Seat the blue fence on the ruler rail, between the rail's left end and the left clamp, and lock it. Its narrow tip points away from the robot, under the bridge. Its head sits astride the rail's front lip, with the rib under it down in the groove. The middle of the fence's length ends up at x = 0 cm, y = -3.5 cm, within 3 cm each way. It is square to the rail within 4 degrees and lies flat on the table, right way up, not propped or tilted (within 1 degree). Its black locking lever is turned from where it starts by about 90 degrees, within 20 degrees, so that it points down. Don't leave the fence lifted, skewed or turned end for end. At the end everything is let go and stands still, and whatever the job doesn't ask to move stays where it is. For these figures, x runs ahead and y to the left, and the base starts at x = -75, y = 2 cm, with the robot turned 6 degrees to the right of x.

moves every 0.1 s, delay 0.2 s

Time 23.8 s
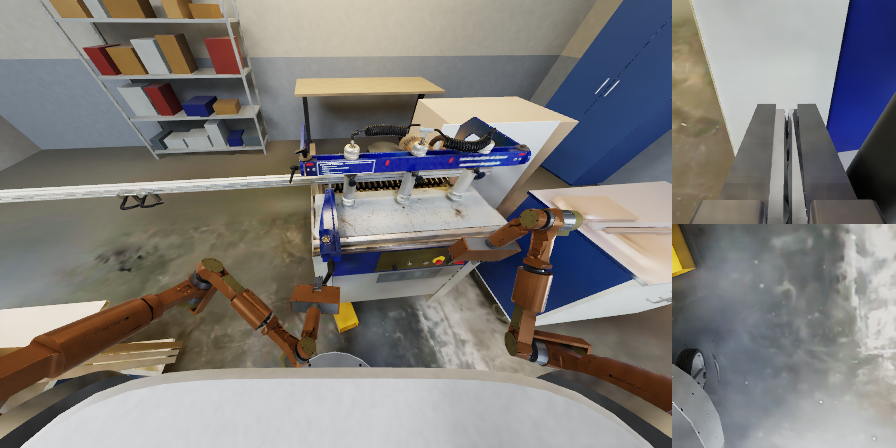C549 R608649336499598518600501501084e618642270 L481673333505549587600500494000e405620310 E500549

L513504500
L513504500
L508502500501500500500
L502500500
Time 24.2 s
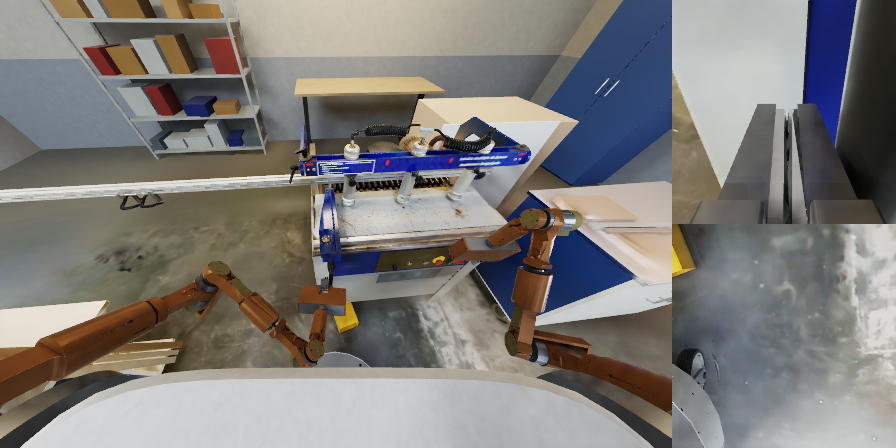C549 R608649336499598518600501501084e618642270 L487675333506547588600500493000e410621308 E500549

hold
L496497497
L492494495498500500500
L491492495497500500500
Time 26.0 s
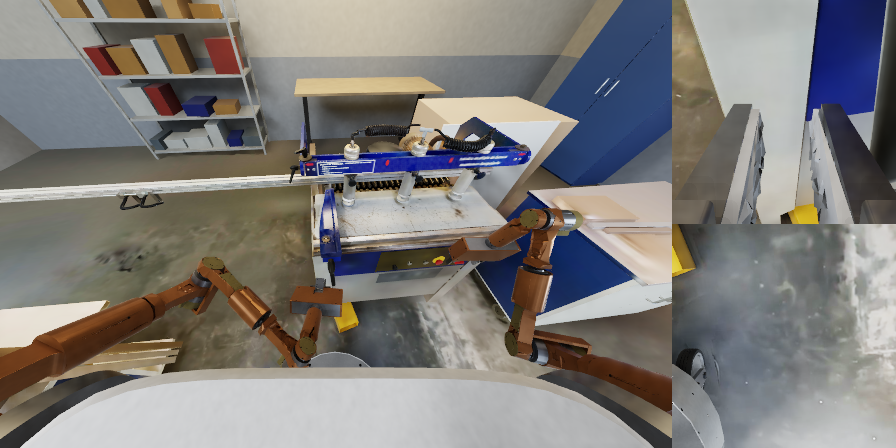C549 R608649336499598518600501501084e618642270 L481666327506559580600500493016e404619311 E500549

L492491496496500500540
L492491496496500500539
L492491495495500500519
L492491495495500501500
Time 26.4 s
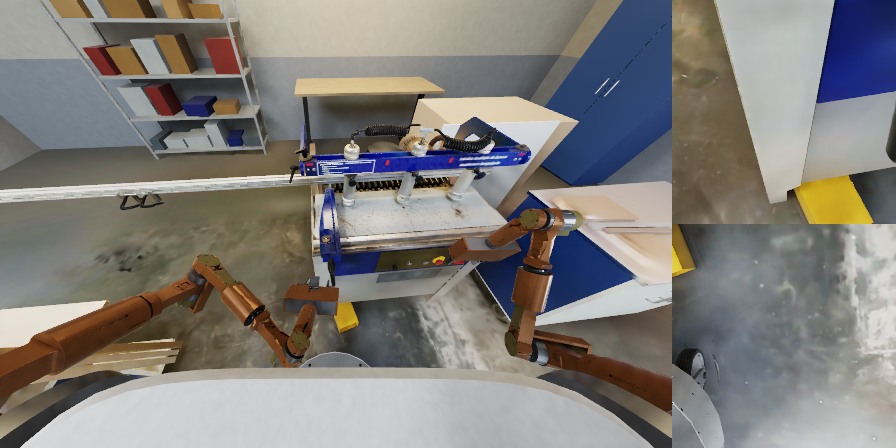C549 R608649336499598518600501501084e618642270 L478662324506565576600499493082e402619313 E500549

L492491496496499501500
L492491496496499500500e492505495
L496495497e493506495
hold
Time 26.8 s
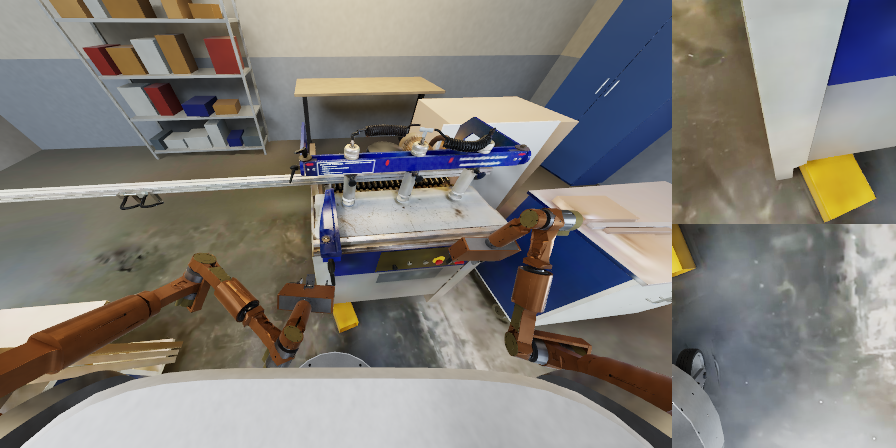C549 R608649336499598518600501501084e618642270 L474658323505570571600500493083e399618313 E500549

hold
hold
hold
hold
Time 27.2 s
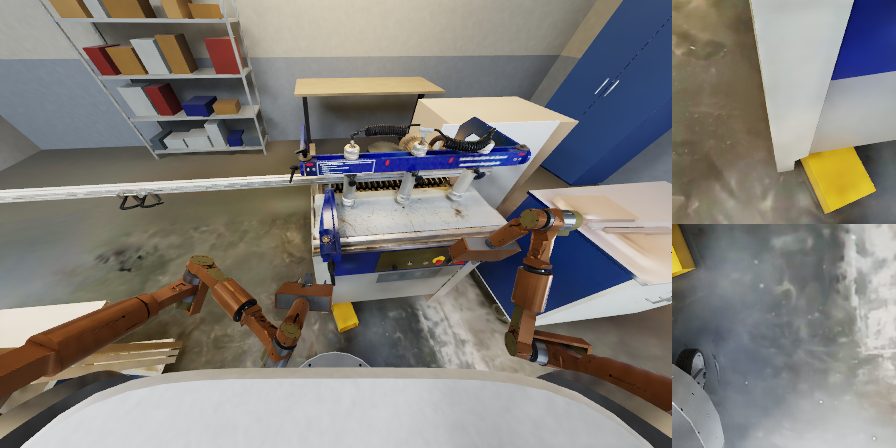C549 R608649336499598518600501501084e618642270 L474657322504571571600500494083e398619312 E500549

hold
hold
hold
hold
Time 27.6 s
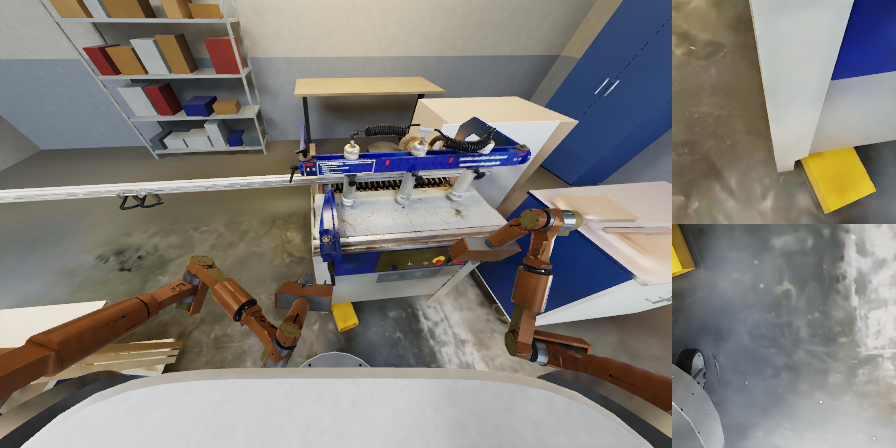C549 R608649336499598518600501501084e618642270 L474657322504571571600500494083e398619312 E500549

hold
hold
hold
hold
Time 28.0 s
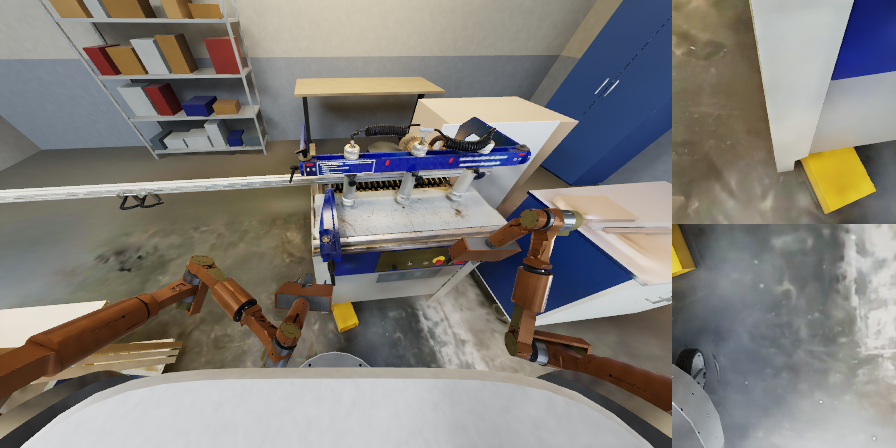C549 R608649336499598518600501501084e618642270 L474657322504571571600500494083e398619312 E500549

done
